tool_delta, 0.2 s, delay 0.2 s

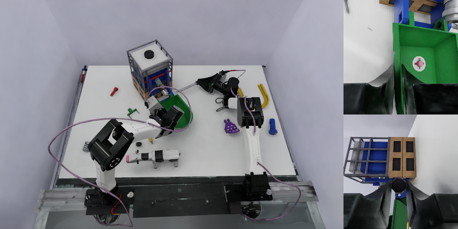R 185 924 785, -80 -1 59, -1 100 1, 22. L -29 908 543, -26 53 81, 79 -37 49, 10. Camera 981, 2 86 52, 100 -2 0

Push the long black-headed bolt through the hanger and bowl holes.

R486500505499499499478 L501501499500501500490
